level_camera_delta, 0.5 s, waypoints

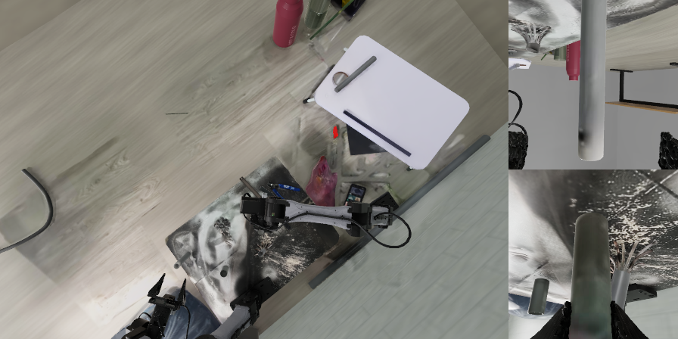R 25 958 -160, -16 82 -55, 97 2 -24, 24. L -295 923 -336, 22 45 87, -97 1 24, 78. Camera 1330, 0 100 7, 100 0 0

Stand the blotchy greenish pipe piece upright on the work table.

R510520500501502492476 L500501500500499500501
